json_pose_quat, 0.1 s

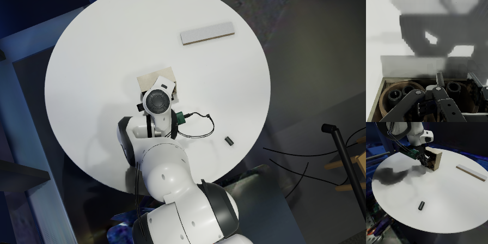R 605 -31 27, 33 -2 -94, 4 100 0, 35. Camera 203 19 1212, 23 -10 -97, -38 -92 0
{"arm": {"position": [0.605, -0.031, 0.027], "rotation": [0.167, 0.020, 0.986, -0.005], "gripper": 0.035}}

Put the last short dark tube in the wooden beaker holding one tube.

{"arm": {"position": [0.569, -0.039, 0.034], "rotation": [0.162, 0.013, 0.987, -0.005], "gripper": 0.034}}
